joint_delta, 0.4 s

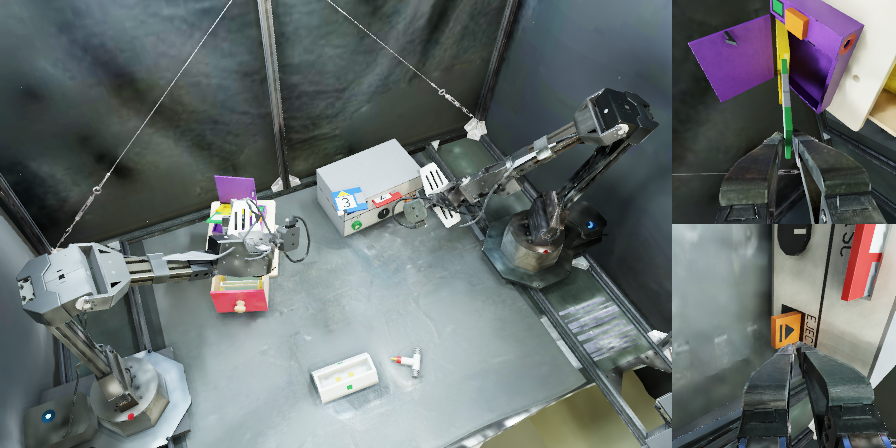R joints -26 -16 63 -65 34 16, 217 -286 69, 63 13 -77, 75 16 64, 0. L joints 7 -1 31 63 76 -7, 228 189 196, 86 10 -51, -51 27 -82, 5. Camera -480 242 1075, 56 -24 -80, -39 -92 0

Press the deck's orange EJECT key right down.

R534441484585552425500 L471467510488530515495
